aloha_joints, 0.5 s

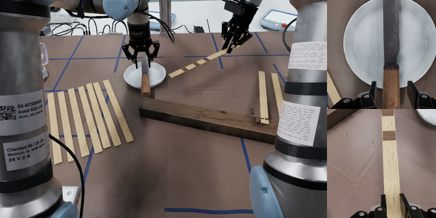R joints 83 -57 76 -92 -72 -136, 648 -241 126, -25 34 -91, 81 58 0, 23. L joints -104 -117 -90 -64 90 -19, 585 93 99, -4 0 -100, 9 -100 0, 45. Camera -149 -14 601, 70 3 -71, 2 -100 -3
[-1.810, -2.050, -1.578, -1.112, 1.564, -0.333, 0.52, 1.447, -0.992, 1.320, -1.610, -1.259, -2.372, 0.27]

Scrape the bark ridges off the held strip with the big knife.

[-1.813, -2.058, -1.580, -1.103, 1.563, -0.344, 0.52, 1.455, -0.973, 1.285, -1.584, -1.271, -2.409, 0.00]
